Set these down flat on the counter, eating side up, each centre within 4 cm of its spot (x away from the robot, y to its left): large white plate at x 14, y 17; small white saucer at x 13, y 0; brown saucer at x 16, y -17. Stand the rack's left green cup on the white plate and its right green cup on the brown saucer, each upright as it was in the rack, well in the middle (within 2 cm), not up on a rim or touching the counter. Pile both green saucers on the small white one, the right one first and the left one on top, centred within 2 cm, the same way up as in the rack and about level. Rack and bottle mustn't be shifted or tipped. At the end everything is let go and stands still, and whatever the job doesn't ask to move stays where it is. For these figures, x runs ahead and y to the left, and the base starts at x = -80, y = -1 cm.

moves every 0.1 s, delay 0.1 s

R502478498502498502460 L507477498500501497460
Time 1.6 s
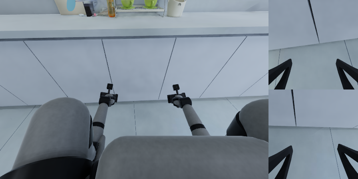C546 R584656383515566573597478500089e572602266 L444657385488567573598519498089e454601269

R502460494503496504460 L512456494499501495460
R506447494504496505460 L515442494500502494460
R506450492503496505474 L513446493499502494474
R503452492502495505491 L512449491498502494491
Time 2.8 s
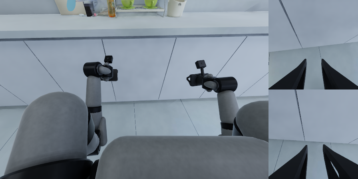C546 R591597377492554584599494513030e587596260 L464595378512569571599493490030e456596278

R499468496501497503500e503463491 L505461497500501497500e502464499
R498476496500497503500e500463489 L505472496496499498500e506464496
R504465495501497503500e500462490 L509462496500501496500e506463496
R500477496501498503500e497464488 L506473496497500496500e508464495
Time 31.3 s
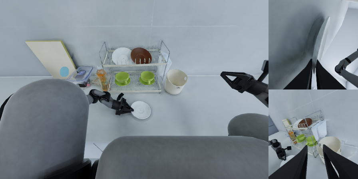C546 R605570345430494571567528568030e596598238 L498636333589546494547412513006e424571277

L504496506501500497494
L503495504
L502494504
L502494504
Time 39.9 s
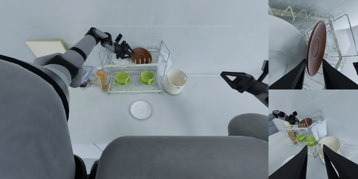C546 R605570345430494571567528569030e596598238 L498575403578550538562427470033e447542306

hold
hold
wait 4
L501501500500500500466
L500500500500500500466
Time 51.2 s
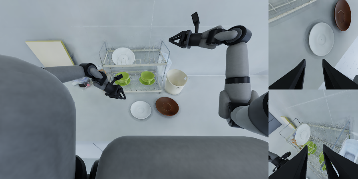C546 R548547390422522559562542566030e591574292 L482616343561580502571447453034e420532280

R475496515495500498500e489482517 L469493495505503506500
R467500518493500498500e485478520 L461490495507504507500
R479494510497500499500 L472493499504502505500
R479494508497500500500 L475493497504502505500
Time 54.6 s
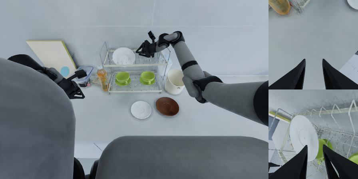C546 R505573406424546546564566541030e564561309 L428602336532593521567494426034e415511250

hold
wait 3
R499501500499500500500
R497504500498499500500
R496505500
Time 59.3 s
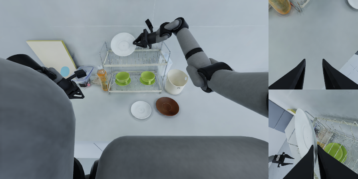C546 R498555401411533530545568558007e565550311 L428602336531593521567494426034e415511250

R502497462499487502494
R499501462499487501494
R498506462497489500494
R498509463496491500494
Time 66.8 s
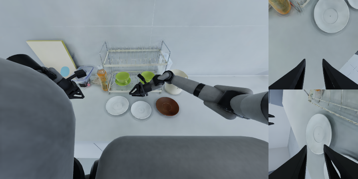C546 R494617353411546496541583538032e587567296 L428602336531593521567494426034e415511250

R515497495516501509500
R512498496517501509500e522511475
R508499498518502507500e516513477
R507502498518503506500
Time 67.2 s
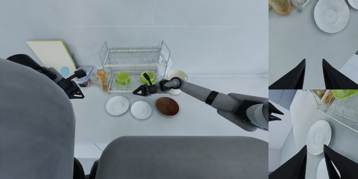C546 R499615353406534507531575558032e597569288 L428602336531593521567494426034e415511250

R504504499518504505500
R503505500518505503500
R499506500518506502500
R498506502518507501500
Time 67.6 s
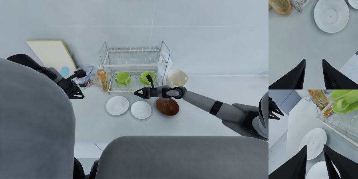C546 R500615354405524521531558575032e601574280 L428602336531593521567494426034e415511250

R496509504517508499500
R495509505516509498500
R492506508515511497500
R490504509515513496500
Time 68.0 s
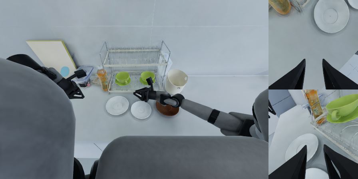C546 R499617357409518537542536583032e599580276 L428602336531593521567494426034e415511250

R488502511513514495500
R488501512512515495500
R487498514511516495500
R488499515509517494500
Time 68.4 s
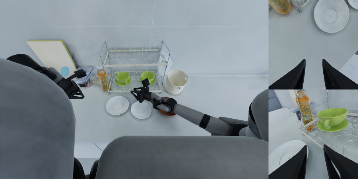C546 R496617362420516558560516578032e594586276 L428602336531593521567494426034e415511249

R488497514506516494500
R490494513504514495500e475519496
R492495511502511496500e476520492
R494497507500510498500
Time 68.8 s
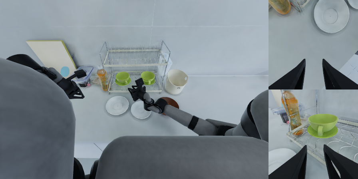C546 R492617368435516574576504565032e585592276 L428602336531593521567494426034e415511249

R495496506500508498500
R497495506500507498500
R498496506499506498500e480515489
R498496506499507498500e477518486
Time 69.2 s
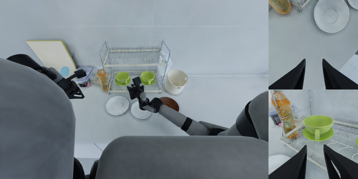C546 R491615371445518581583501556032e579596275 L428602336531593521567494426034e415511250

R496497504499507499500
R494500499499503499500
R498499500e493503496
Re496503495
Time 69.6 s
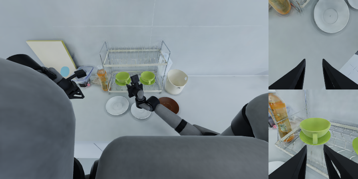C546 R490613373450519585586499551032e573600273 L428602336531593521567494426034e415511249

R500502498
hold
R499498500
hold
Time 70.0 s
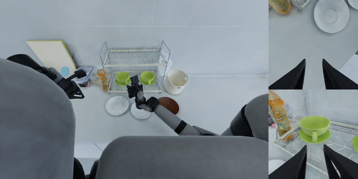C546 R490614373451519585587499550032e572601272 L428602336531593521567494426034e415511249

hold
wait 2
R499500503500500500507
R498501505500501500507
R497501507500501500505e484507493
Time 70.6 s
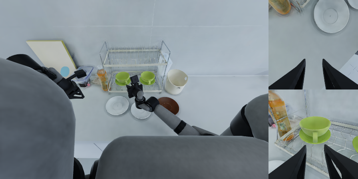C546 R490614373451519585586500550036e571601272 L428602336531593521567494426034e415511249

R496501507e480509490
R495502505
R494501504499501501500
R495501505e482505494
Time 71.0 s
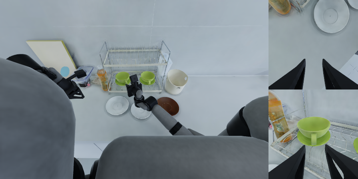C546 R489615376452519585587500549038e566604270 L428602336531593521567494426034e415511250

R496501506e480506492
R495502505
R494501505499501500500
R496501506e484502497
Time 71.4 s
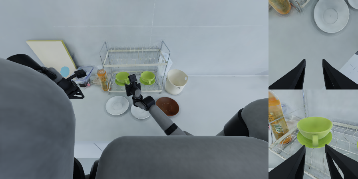C546 R487616378452520586587500549038e560606268 L428602336531593521567494426034e415511250

R497501507e482503495
R496501506
R494501505
R497501507
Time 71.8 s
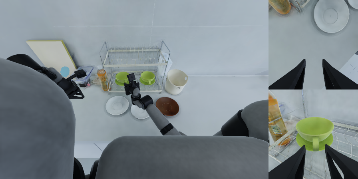C546 R485617381453521586588500548038e554606268 L428602336531593521567494426034e415511249

R497501507e486500499
R496499507500501500500e484500497
R495497507
R494500505
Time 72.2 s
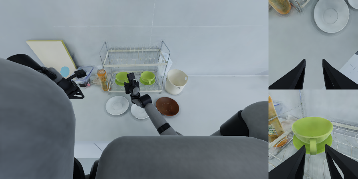C546 R485618384455521586588499547038e550606268 L428602336531593521567494426034e415511249

R495501505
R497499504
R499497503e495499499
R500496502e496500498
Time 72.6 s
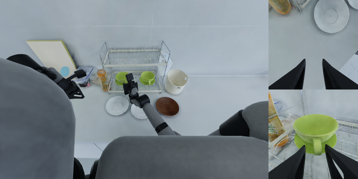C546 R483620385454523586588500547038e548606269 L428602336531593521567494426034e415511250

R499496500
R499499498
hold
R500498500
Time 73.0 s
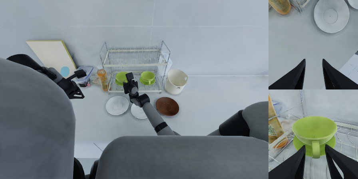C546 R483619385455522586588499547038e547606269 L428602336531593521567494426034e415511250

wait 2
R500499500500500500461
R500499500500500500461
R499499500500500500475
R500499500500500500487
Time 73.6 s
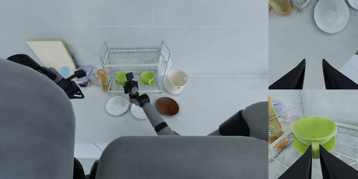C546 R483619385455522586588499547014e548606269 L428602336531593521567494426034e415511249

R500499500500500500487
R500499500500500500487
R499489498500498500490
R498480495501495501490
R496476483502491502490
R493479471503487502490
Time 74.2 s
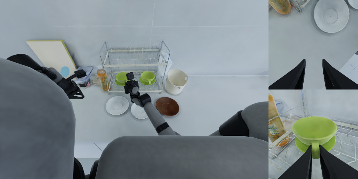C546 R484617383451523584586500550014e550607268 L428602336531593521567494426034e415511249

R494485474503489502490
R497495472501492501490
R497497467501494501490
R493494461501492502490
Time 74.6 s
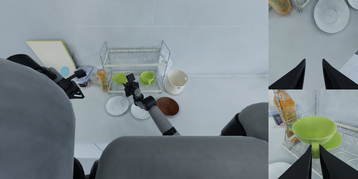C546 R482614372440520578579499561014e557608262 L428602336531593521567494426034e415511249

R495496476500495502490
R498497478500497502490
R497497471501497502490
R496498463501496502490
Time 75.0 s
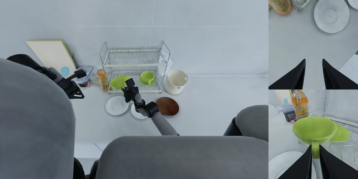C546 R480614361435519573575500567014e562609256 L428602336531593521567494426034e415511249

R498502476
R502505479501498500490
R503506476502497500490
R502507471501496500490
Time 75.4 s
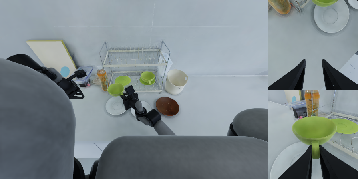C546 R479617350431519570571501570014e567610249 L428602336531593521567494426034e415511249

R501507479500497500490
R502506484500497500490
R504504488500498500490
R504503490501498500490
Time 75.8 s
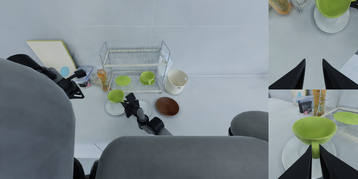C546 R480623341428521567568501573014e571609243 L428602336531593521567494426034e415511249

R503503491501498500490
R502502493
R502501495500499500490
R502499496
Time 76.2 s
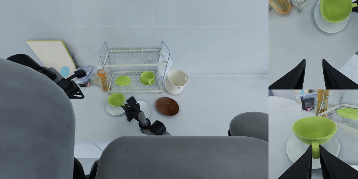C546 R481626337427522564566501575014e574608241 L428602336531593521567494426034e415511249

R502498497501499500490
R502498497
R502498497501499500490
R501496499
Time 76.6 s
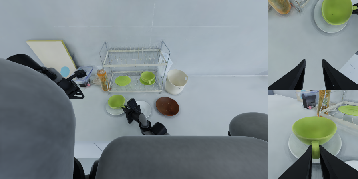C546 R482628335426523563565501576014e575608240 L428602336531593521567494426034e415511249

R501494501
R500493502
R500493502
R500493502
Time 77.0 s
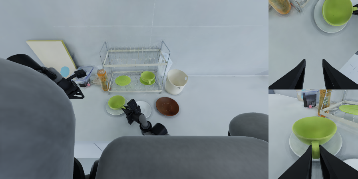C546 R482629334426524563565501576014e576608240 L428602336531593521567494426034e415511249

R500493502
R500495502
R500497501
R500497501
